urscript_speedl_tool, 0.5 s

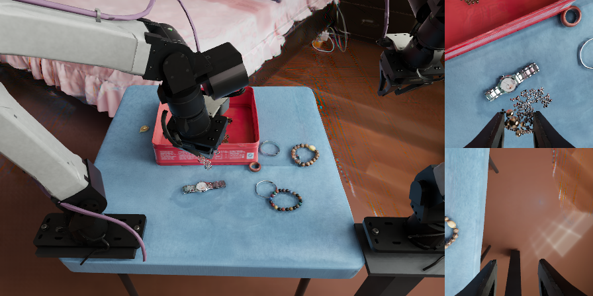R 355 382 568, -5 95 32, 99 2 11, 32. L -42 437 440, 13 97 22, 93 -4 -36, 22. Camera 557, -1 70 72, 100 1 0

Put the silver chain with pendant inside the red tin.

speedl(in_tool([-0.019, 0.060, -0.021, -0.07, -0.01, 0.16]), a=5) # right
rq_move(162) # right
speedl(in_tool([0.244, -0.148, 0.045, 0.10, -0.01, -0.44]), a=5) # left
rq_move(235) # left
